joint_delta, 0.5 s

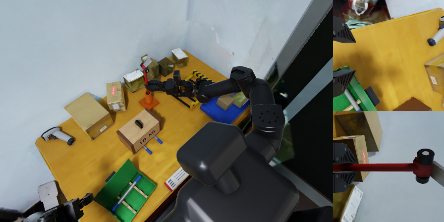R joints -72 -59 112 -80 -83 -36 9, 648 -239 177, 81 57 -14, 57 -82 0, 14. L joints -81 107 -66 -133 119 68 22, 334 352 221, 40 -14 -91, -34 -94 0, 52. Camera 21 188 1002, 41 -38 -83, -68 -73 0

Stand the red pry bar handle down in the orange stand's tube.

R519515497524497484505486 L500500500500500500500501
